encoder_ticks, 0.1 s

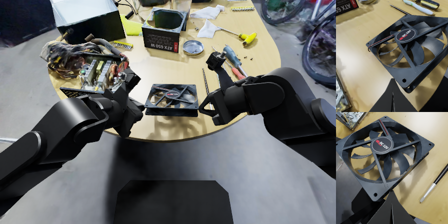R joints -29 33 49 -134 -51 -38 82, 417 -62 75, 26 52 -81, 59 -75 -30, 0. L joints 14 -40 -42 135 34 14 -63, 426 95 65, 55 -52 -66, -71 -71 -4, 0. Torso joints 120. Base. Camera 219 25 407, 50 0 -87, 0 -100 0
1719,2423,2610,518,1471,1620,2977,0,2203,1590,1572,3586,2437,2206,1330,0,120,0,0,2048

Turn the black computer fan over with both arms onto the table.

1676,2414,2584,542,1402,1590,3027,0,2204,1599,1583,3586,2404,2184,1356,0,120,0,0,2048
